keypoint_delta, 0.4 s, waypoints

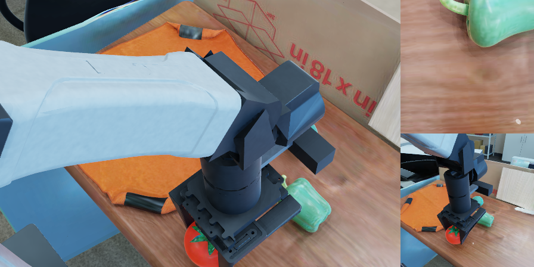R 8 555 247, 9 99 7, 61 0 -79, 55. Camera 588, 0 81 59, 100 0 0

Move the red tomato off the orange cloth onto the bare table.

R499510497505500494497500505
